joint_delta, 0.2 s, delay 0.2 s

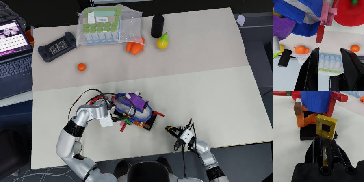R joints 9 -51 8 -17 35 -6 42, 243 -109 75, 55 80 -24, 83 -55 8, 5. L joints -78 67 -44 4 28 -53 -75, 346 160 173, 50 -5 -86, -9 99 -11, 27. Camera 64 33 1021, 36 0 -93, -1 -100 -1

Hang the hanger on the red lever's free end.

R211500587722560558734495 L577564536508304842454507
